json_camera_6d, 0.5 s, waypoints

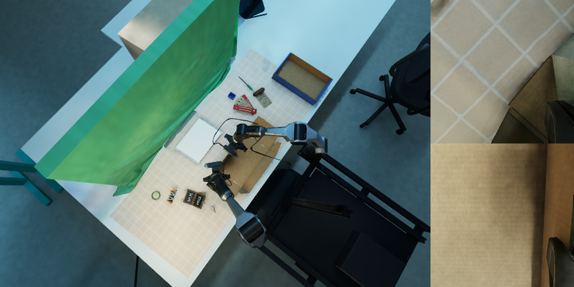R 105 24 1185, -11 38 92, -80 -59 15, 2. L 7 186 1152, 0 5 100, 99 -13 1, 0. Camera 1218, 0 -21 -98
{"right": {"position": [0.105, 0.024, 1.185], "rotation": [-0.596, 0.716, -0.363, -0.796, -0.587, 0.149], "gripper": 0.002}, "left": {"position": [0.007, 0.186, 1.152], "rotation": [-0.126, -0.991, 0.046, 0.992, -0.126, 0.010], "gripper": 0.000}}

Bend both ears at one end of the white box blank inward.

{"right": {"position": [0.111, 0.027, 1.193], "rotation": [-0.601, 0.716, -0.355, -0.795, -0.580, 0.177], "gripper": 0.000}, "left": {"position": [0.046, 0.195, 1.112], "rotation": [-0.136, -0.991, 0.013, 0.991, -0.136, 0.016], "gripper": 0.000}}
